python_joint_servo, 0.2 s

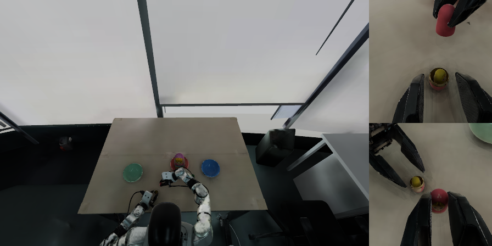R joints -74 -17 68 49 41 -3 63, 296 83 61, -21 81 -54, 97 25 -1, 17. L joints 14 56 -18 -32 -41 14 6, 245 123 34, 79 -44 -43, -48 -88 2, 33. Camera -46 -45 1077, 65 -2 -76, -1 -100 2
right.servo_j([-1.285, -0.291, 1.192, 0.847, 0.720, -0.045, 1.102])
right.gripper.move(0.017)
left.servo_j([0.239, 0.986, -0.311, -0.556, -0.713, 0.236, 0.111])
left.gripper.move(0.033)

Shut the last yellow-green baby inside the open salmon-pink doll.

right.servo_j([-1.266, -0.322, 1.206, 0.655, 0.725, 0.062, 0.988])
right.gripper.move(0.002)
left.servo_j([0.457, 1.061, -0.209, -0.616, -0.698, 0.101, 0.076])
